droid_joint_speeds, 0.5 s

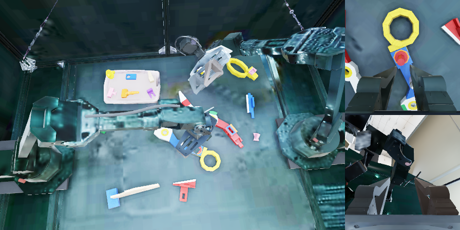R joints -46 29 11 94 114 -64, 130 -75 247, -83 46 32, 2 -54 84, 44. L joints 4 37 -24 -5 73 -130, 5 -67 74, -7 -6 -100, -68 73 0, 24. Camera -168 27 795, 37 -3 -93, -9 -100 -1

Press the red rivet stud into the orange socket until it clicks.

[0.00, 0.00, 0.00, 0.00, 0.00, 0.00, 0.19, -0.03, 0.06, -0.08, 0.06, 0.07, -0.02, 1.00]
